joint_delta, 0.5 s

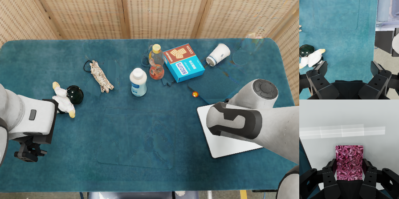R joints -14 17 0 -145 -1 161 33, 444 -358 26, -1 0 -100, -100 2 1, 50. L joints 0 -40 -1 -153 0 112 46, 329 244 304, -2 0 -100, -100 2 2, 85. Camera 218 -29 867, 36 -2 -93, -1 -100 2

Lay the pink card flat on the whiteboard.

R501490498493498498502460
